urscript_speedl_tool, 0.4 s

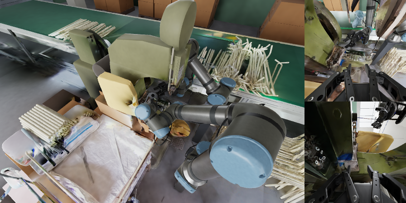R 19 811 802, -91 0 -42, 0 -100 0, 59. L 30 733 593, 27 67 69, 93 0 -36, 49. Camera 984, 0 76 65, 100 0 0

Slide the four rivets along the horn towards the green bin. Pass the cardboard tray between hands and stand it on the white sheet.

speedl(in_tool([-0.001, -0.001, -0.002, 0.01, -0.01, 0.02]), a=5) # right
rq_move(84) # right
speedl(in_tool([0.000, -0.001, 0.000, 0.00, 0.00, 0.00]), a=5) # left
rq_move(120) # left
